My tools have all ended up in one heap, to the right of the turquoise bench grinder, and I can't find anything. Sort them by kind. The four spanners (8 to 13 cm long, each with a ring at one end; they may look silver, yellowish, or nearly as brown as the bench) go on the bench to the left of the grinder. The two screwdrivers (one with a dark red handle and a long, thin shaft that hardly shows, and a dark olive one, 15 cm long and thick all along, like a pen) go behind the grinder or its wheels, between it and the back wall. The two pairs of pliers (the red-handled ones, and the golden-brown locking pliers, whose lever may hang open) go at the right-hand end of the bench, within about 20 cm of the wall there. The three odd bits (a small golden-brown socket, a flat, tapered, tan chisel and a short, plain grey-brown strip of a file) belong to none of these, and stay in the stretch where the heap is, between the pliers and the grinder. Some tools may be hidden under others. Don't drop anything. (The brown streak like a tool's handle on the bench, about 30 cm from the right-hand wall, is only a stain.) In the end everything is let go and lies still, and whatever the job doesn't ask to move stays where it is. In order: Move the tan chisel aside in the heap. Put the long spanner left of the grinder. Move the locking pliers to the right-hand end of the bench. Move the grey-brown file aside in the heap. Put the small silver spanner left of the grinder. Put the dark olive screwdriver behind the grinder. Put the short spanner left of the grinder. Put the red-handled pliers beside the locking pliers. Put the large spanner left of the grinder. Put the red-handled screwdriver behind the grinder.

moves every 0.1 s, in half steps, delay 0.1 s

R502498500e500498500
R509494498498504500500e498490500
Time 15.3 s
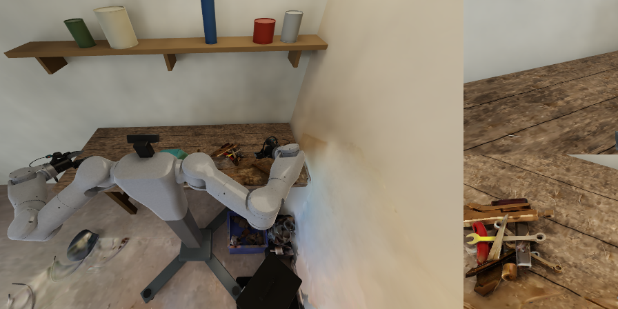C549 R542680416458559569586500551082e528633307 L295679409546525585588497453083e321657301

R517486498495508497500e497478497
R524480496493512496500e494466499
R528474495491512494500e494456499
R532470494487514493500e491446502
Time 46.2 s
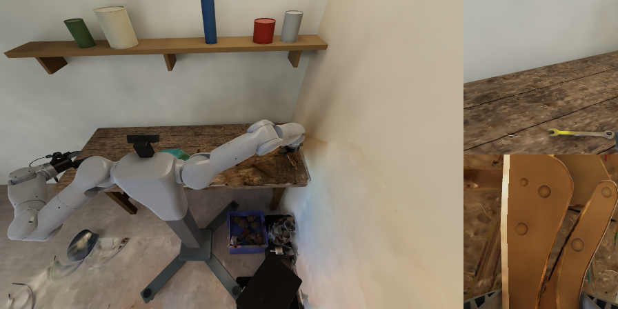C549 R601711430523593527595472516038e534613367 L295679409546525585588497453083e321657301

R542586496505518503490
R522578493500506500490
R510558494
R508542492
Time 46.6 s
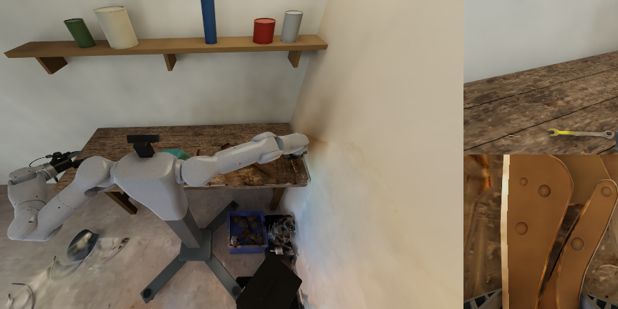C549 R606724430523593529596474508038e538626369 L295679409546525585588497453083e321657301

R506522493
R502506499
R503498503
R503498505
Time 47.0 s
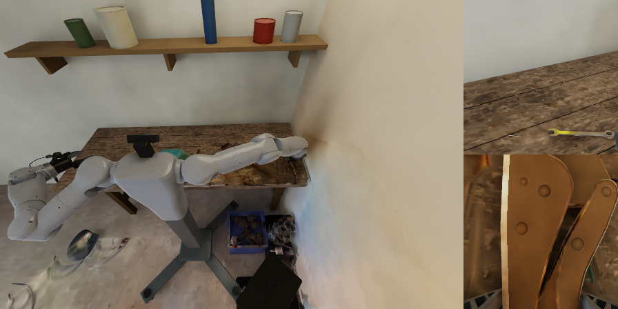C549 R607728429523593528596473508038e537629371 L295679409546525585588497453083e321657301

R501498504
R501496504
R501496504
hold
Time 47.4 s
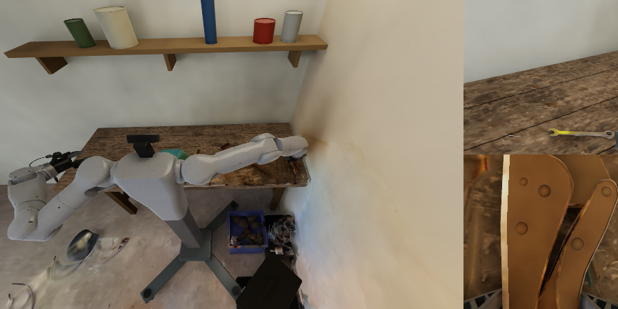C549 R607727430524593529596473508038e537629371 L295679409546525585588497453083e321657301

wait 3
R500504498
R500508498
R500510500
R500510502
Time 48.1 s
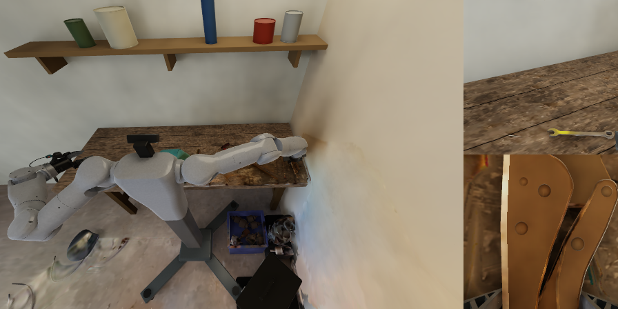C549 R607729429524593528596473508038e537630371 L295679409546525585588497453083e321657301

R500506502
R501506502
R501506502
R500508500
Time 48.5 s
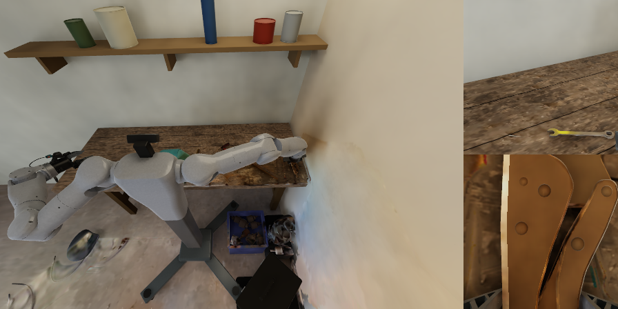C549 R607730429524593528596473508038e537631372 L295679409546525585588497453083e321657301

R500510500
R500510502
R500500500
R500500500
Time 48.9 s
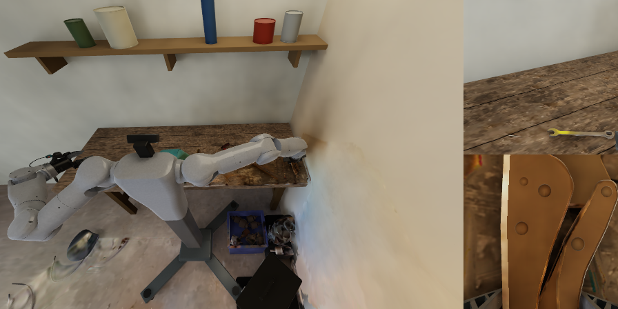C549 R608731430524593529596472508038e537632373 L295679409546525585588497453083e321657301

hold
hold
R500498500500500500516
R500494500502500500516
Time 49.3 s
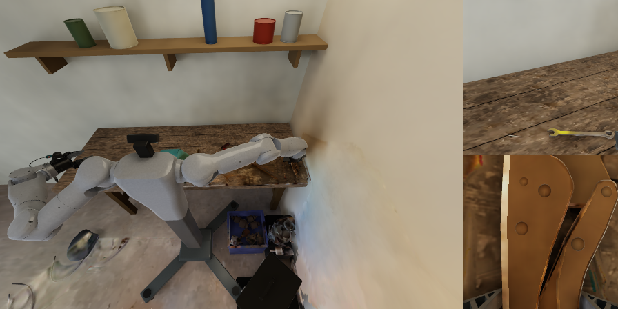C549 R608730430524593528596473508038e537632373 L295679409546525585588497453083e321657301

R498496500502500500514
R497502495
R498504493
R500504494
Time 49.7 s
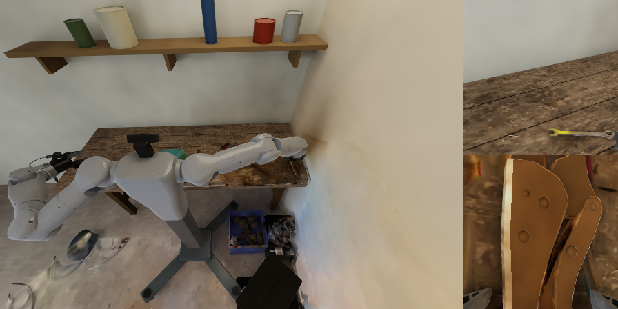C549 R608729431524592530596472508052e537631372 L295679409546525585588497453083e321657301

R498506493
R498506493
R499504496
hold
hold
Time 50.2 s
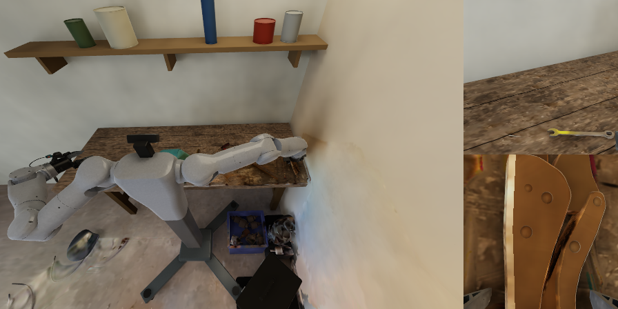C549 R608730430524593529596473508052e537631372 L295679409546525585588497453083e321657301

hold
hold
R497474497498500500500
R495446495
R487408501498494501500
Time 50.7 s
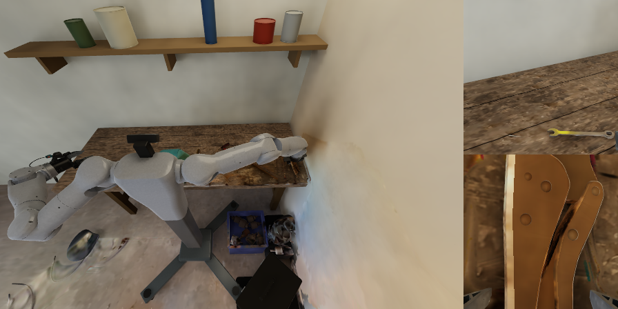C549 R608727428525593526596472509052e537629371 L295679409546525585588497453083e321657301

R483386502493488502500
R450386518491482504500
R419398527489480503500
R391430533489480503494
